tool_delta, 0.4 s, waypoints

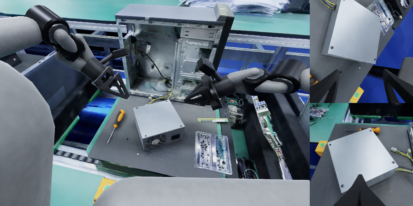R 106 340 358, -85 53 4, 8 6 99, 0. L -102 323 366, 67 73 -15, 44 -55 -71, 60. Base. Camera 507, 0 70 71, 100 0 0

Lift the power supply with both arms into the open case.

R493514511499500502500 L498498509500504493500 B500500500
